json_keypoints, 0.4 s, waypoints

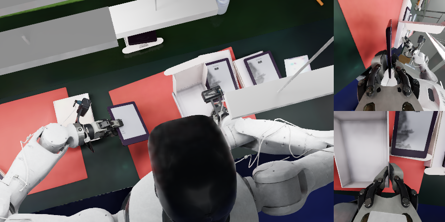R 311 -208 85, 53 8 -84, 13 -99 -1, 3. L 337 144 152, 10 -84 -53, 19 -51 84, 9. Camera 41 49 1586, 20 -5 -98, -26 -97 0
{"right": {"points": [247.5, -217.6, 186.4, 309.5, -197.1, 85.1, 312.6, -219.9, 84.9]}, "left": {"points": [325.5, 244.9, 215.4, 340.1, 136.6, 163.7, 334.4, 151.4, 139.3]}}

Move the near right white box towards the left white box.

{"right": {"points": [301.7, -131.7, 176.4, 363.4, -111.6, 74.9, 366.6, -131.4, 74.9]}, "left": {"points": [325.3, 245.0, 215.0, 338.9, 139.0, 159.7, 335.1, 149.1, 142.9]}}
